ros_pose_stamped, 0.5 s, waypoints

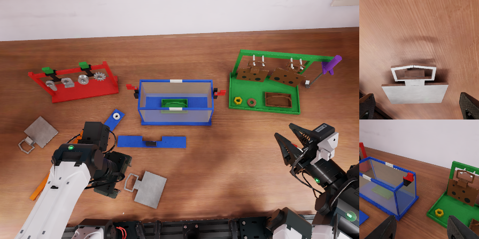R 233 -238 253, 85 48 -20, 49 -87 0, 43. L 162 199 78, -7 -23 -97, 94 -35 2, 74. Camera 72 27 797, 35 -1 -94, -4 -100 0
right_pose: {position: {x: 0.2330, y: -0.2379, z: 0.2532}, orientation: {x: -0.750, y: -0.199, z: -0.611, w: 0.159}}
right_gripper: {position: 0.0431}
left_pose: {position: {x: 0.1622, y: 0.1990, z: 0.0775}, orientation: {x: 0.818, y: 0.564, z: -0.093, w: 0.074}}
left_gripper: {position: 0.0743}

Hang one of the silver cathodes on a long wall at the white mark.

right_gripper: {position: 0.0443}
left_pose: {position: {x: 0.1513, y: 0.1853, z: 0.0212}, orientation: {x: 0.817, y: 0.565, z: -0.096, w: 0.061}}
left_gripper: {position: 0.0744}
